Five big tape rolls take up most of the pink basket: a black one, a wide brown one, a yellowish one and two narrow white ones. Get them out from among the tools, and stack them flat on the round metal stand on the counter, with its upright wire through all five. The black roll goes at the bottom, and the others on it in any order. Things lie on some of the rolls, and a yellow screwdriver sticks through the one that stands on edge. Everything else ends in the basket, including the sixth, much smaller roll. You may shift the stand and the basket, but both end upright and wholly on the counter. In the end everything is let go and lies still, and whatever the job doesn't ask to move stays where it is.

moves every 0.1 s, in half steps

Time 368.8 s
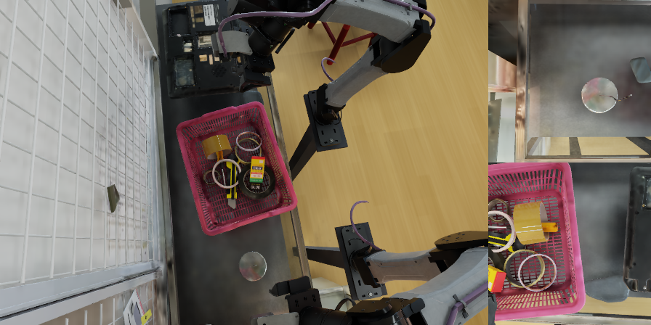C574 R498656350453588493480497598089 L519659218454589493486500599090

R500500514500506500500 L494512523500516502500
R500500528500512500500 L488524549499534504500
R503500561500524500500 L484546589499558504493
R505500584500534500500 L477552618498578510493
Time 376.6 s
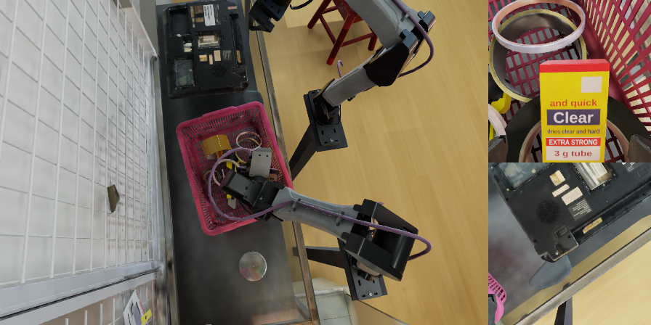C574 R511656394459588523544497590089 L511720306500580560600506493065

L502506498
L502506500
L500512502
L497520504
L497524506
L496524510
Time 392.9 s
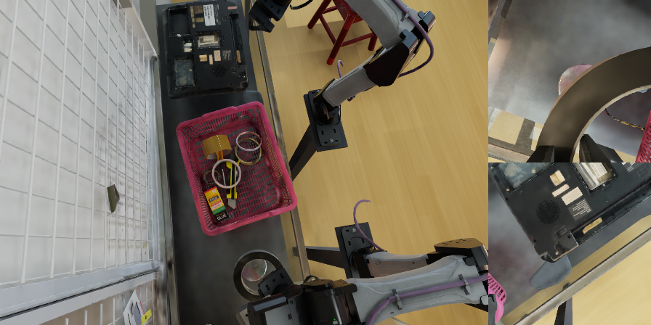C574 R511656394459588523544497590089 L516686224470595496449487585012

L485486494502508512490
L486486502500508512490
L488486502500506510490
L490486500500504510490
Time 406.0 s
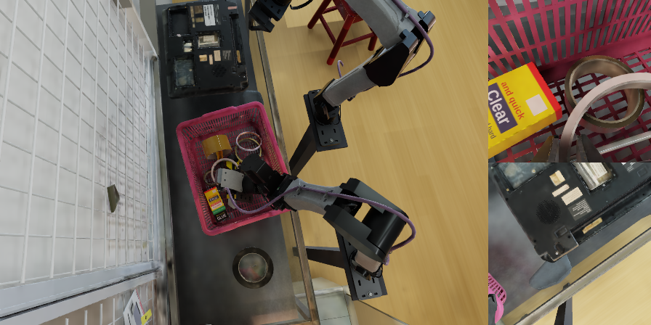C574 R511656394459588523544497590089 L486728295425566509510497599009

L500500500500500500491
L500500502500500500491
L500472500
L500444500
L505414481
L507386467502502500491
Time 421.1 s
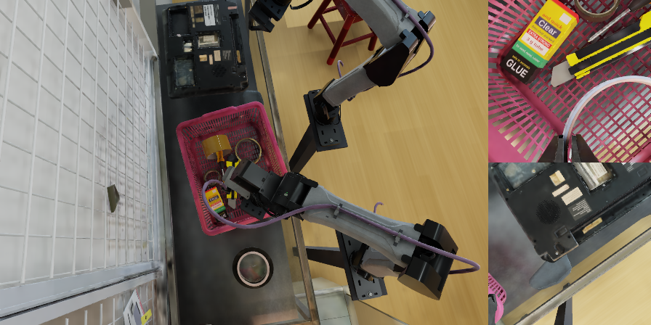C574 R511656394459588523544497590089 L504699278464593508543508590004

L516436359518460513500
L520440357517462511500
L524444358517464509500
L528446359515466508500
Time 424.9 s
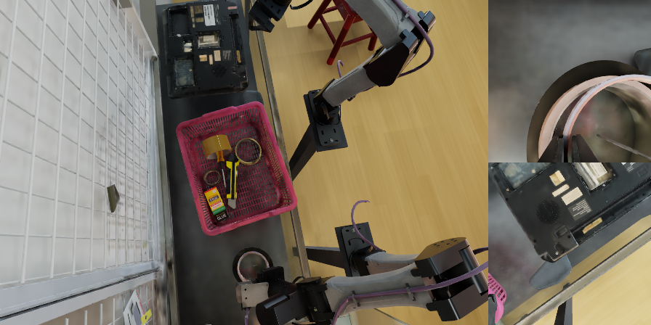C574 R511656394459588523544497590089 L509721227447584511493483598004

L503510494
L503510494
L503510494
L503510494500500498516
L503506494500500498516
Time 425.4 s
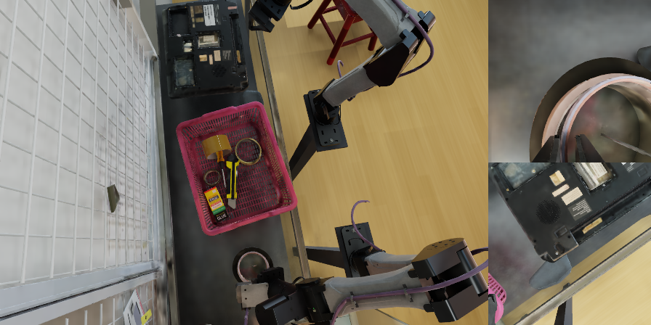C574 R511656394459588523544497590089 L510722226448585511493483598013

L500502498500500500511
hold
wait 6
L501500496
L502502490
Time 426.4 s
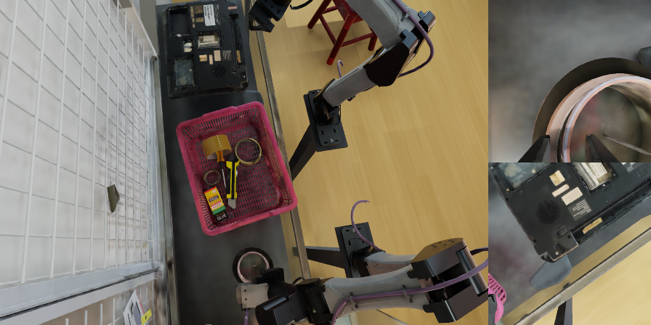C574 R511656394459588523544497590089 L510722226448585511493483598019

L502506488
L502508488
L501506492
L502504490
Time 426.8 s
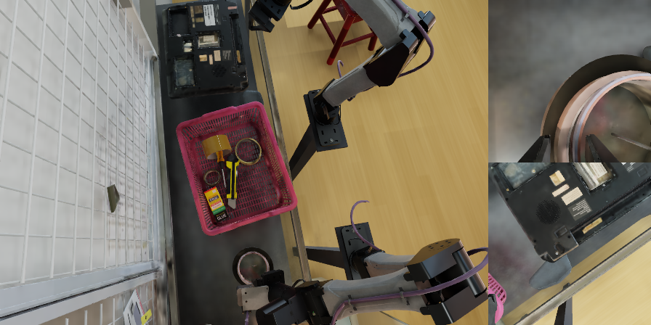C574 R511656394459588523544497590089 L510723224448585511493483598019

L501500492
L501500494
hold
hold
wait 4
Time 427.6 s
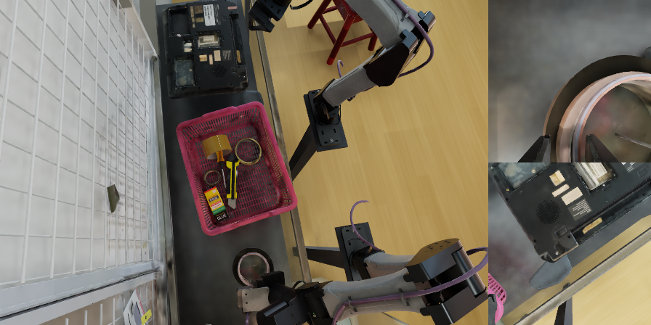C574 R511656394459588523544497590089 L510723223448585511494483598019

hold
hold
L500500500500500500524
L500500502500500500524
L497504504500500500513
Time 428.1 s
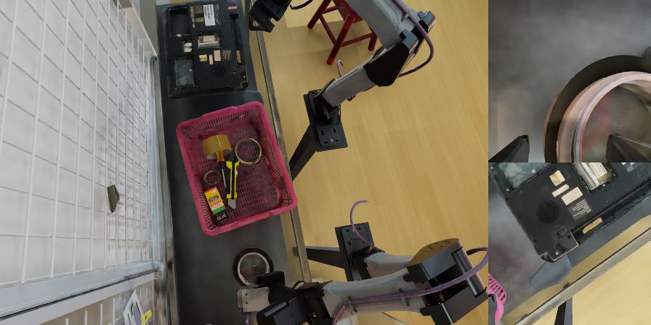C574 R511656394459588523544497590089 L510723223448585511494483598042

L495508505
L497514508
L496518512
L498514512
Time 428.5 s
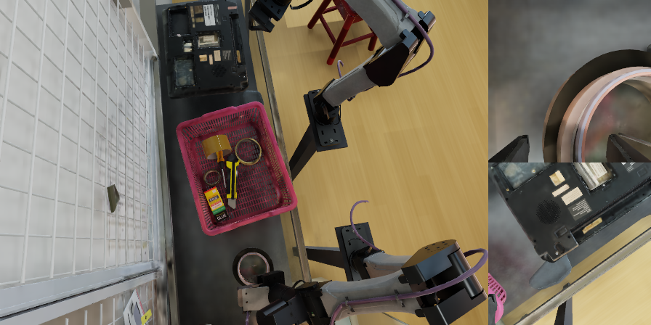C574 R511656394459588523544497590089 L510725224449585512494483598042

L496508515
L494502513
L492500513
L495498507
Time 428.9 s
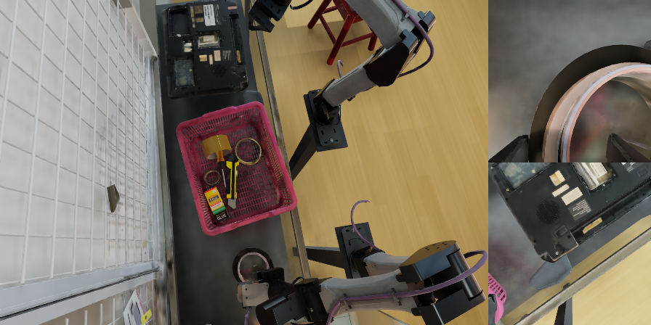C574 R511656394459588523544497590089 L510726226449585512495483598042

L495498505
L495498503
L495498503
L497498504
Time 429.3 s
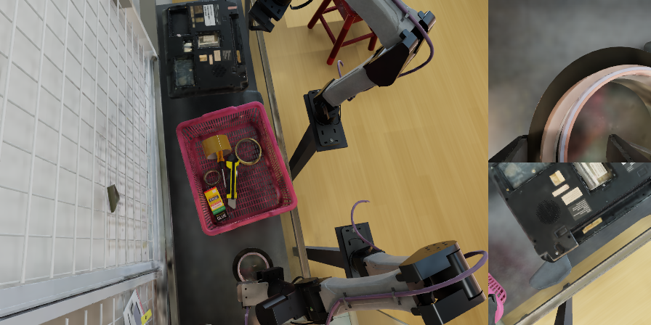C574 R511656394459588523544497590089 L510726226448585511494483598042

L497498504
hold
hold
hold
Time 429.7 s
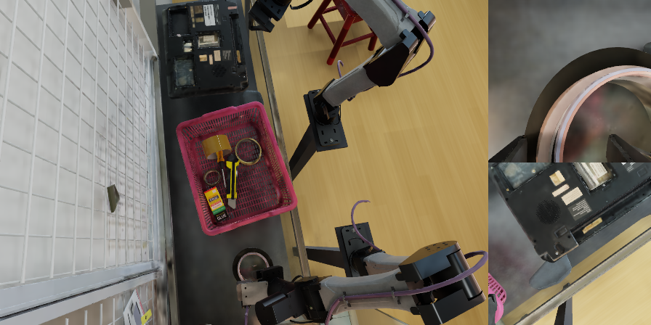C574 R511656394459588523544497590089 L510726226448585511493483598042

hold
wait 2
L499496504
L497496506
L497496508
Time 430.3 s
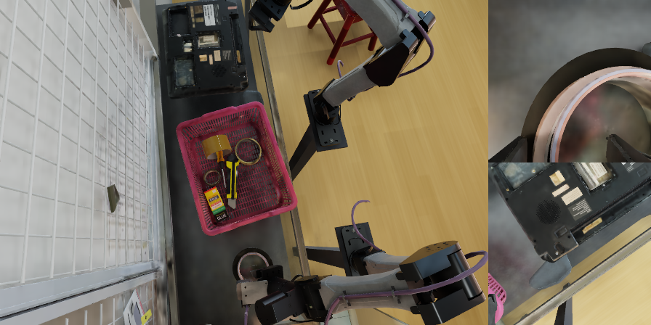C574 R511656394459588523544497590089 L510726227448585511493483598042

L497496508
L497496504
L500496502
hold
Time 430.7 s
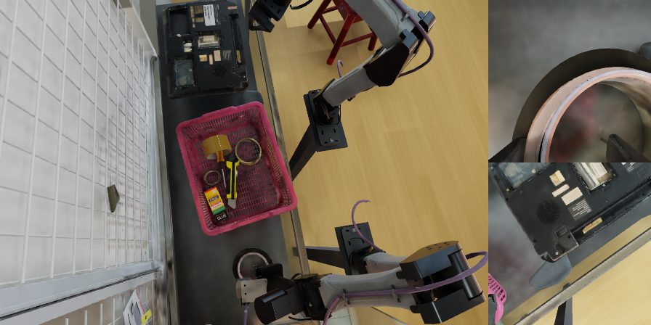C574 R511656394459588523544497590089 L510726228448585511493483598042

hold
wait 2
L498498502502500500500
L497498504506500501500
L497500506508500501500
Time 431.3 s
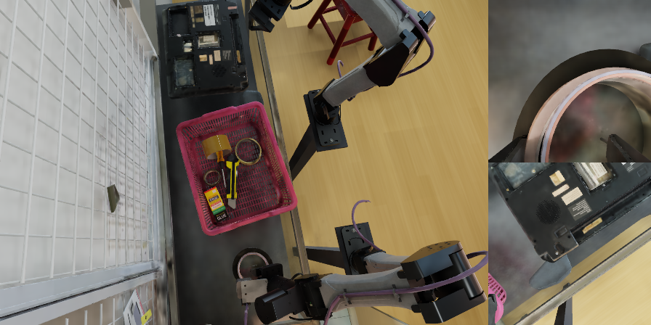C574 R511656394459588523544497590089 L509726228448585511493483598042

L497498508508502501500
L497500508508502501500
L499500508506502501500
L499500506506502501500
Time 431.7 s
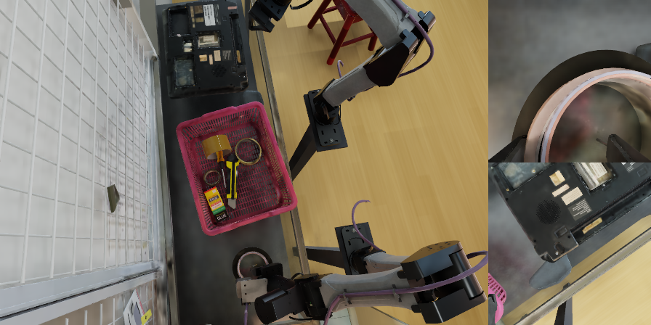C574 R511656394459588523544497590089 L509726229448584512493482598042

L499500506
L499500504
hold
hold
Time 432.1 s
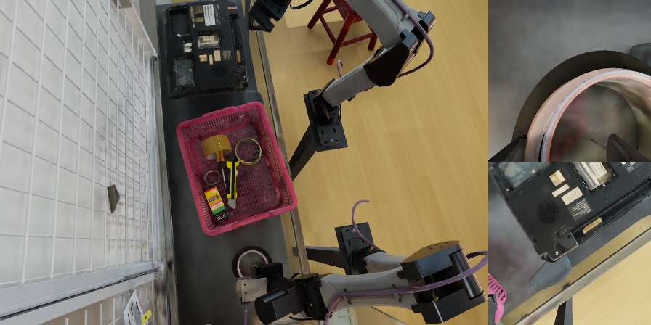C574 R511656394459588523544497590089 L509726230447584514494480598042

hold
hold
hold
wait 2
L501502496
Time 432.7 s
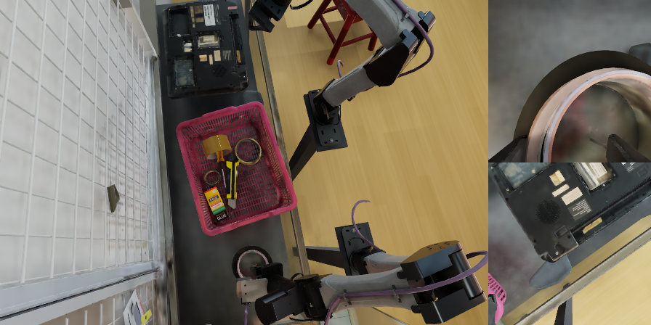C574 R511656394459588523544497590089 L509726229447584515494479598042

L499500492
L502472488
L502442486
L500408490
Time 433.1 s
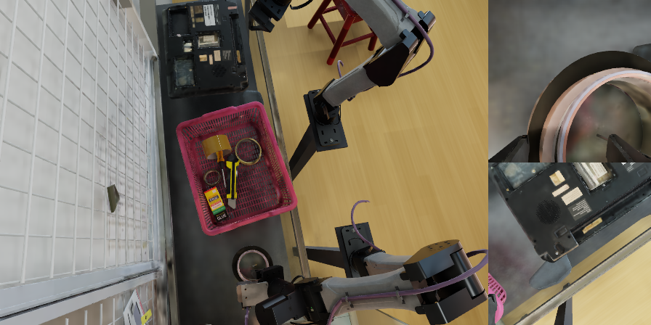C574 R511656394459588523544497590089 L509722227448584514492479597042

L501384494
L510372502
L521370507501504492500
L527366510502504490500
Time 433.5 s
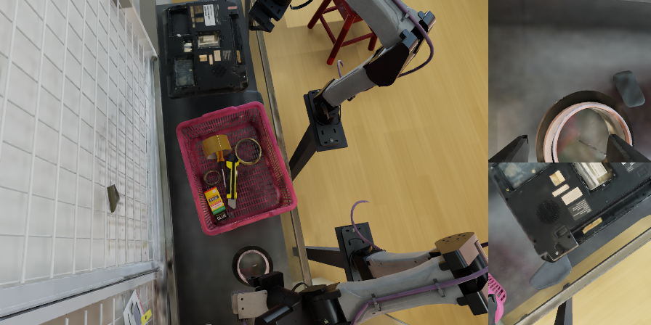C574 R511656394459588523544497590089 L506700225443581513493480598042

L528366513504504488500
L534374532502502486500
L535380548503502482500
L534436592499498478500
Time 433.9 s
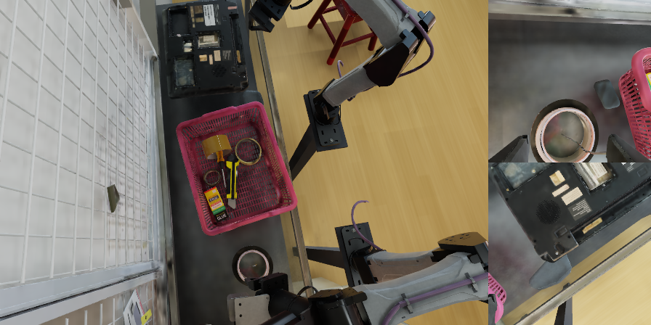C574 R511656394459588523544497590089 L505678229443581514496481598042

L532488629498494473500
L531546640495486467500
L523562627492476470500
L513574613490470474495
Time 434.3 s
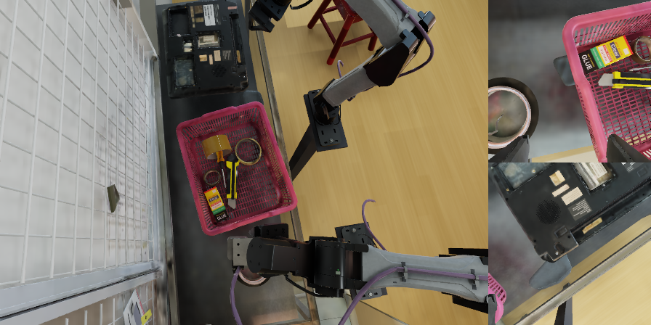C574 R511656394459588523544497590089 L509681256456588516498482598041

L505578610488468476495
L498570613487470482495
L492562616488472486500
L487548621489474490500
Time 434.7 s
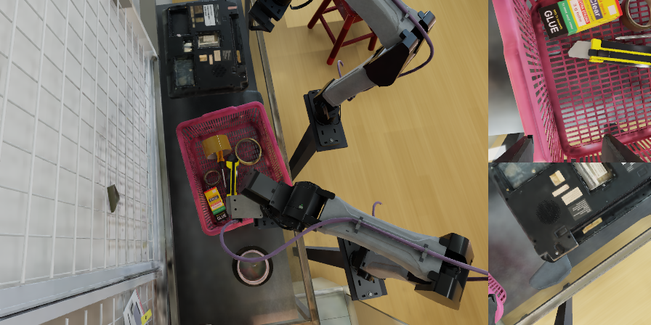C574 R511656394459588523544497590089 L511695277470595507491490599036

L482540627489476494500
L486542627489478492500
L493548624487478490500
L500550603487480490495
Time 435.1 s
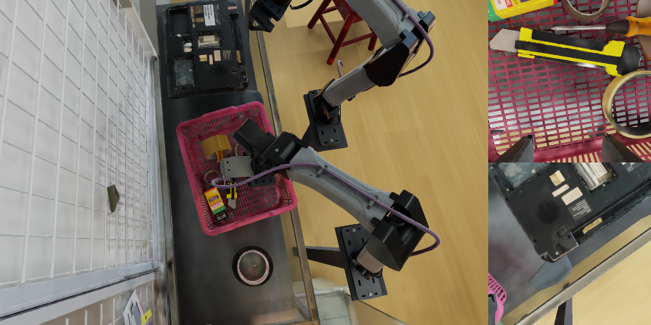C574 R511656394459588523544497590089 L508704302476597503485493599035

L503552585485482490495
L507542560485486492500
L505532543487488494500
L508516515488492496500
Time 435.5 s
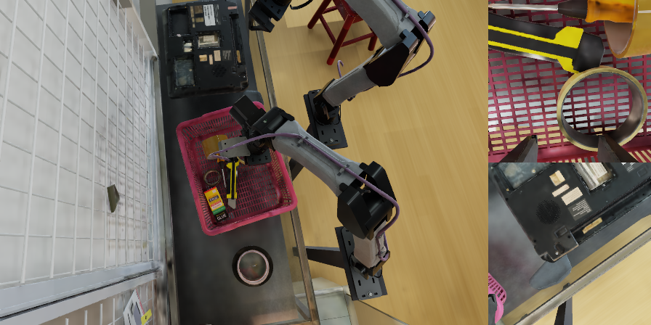C574 R511656394459588523544497590089 L507712315480598500481496598032

L509504497488494498500
L510498487488496498500
L508496487490496500500
L508498487490498500500
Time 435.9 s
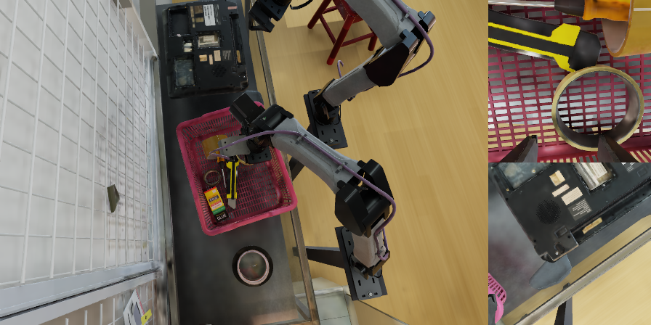C574 R511656394459588523544497590089 L507712316481598499479497598032

L508500487490498500500
L508500489490498500500
L505500495492500501500
hold
